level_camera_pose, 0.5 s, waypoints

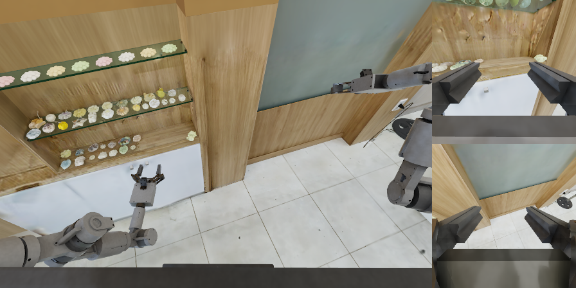R 469 461 631, 2 68 73, 100 -1 -2, 74. L -327 847 563, -1 3 100, 100 0 1, 74. Base. Camera 967, -1 77 64, 100 1 0
R617615408502568573600499498074 L418712391499503600600500501074 B500500500

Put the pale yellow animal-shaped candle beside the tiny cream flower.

R617615408503568573600498498074 B523497471
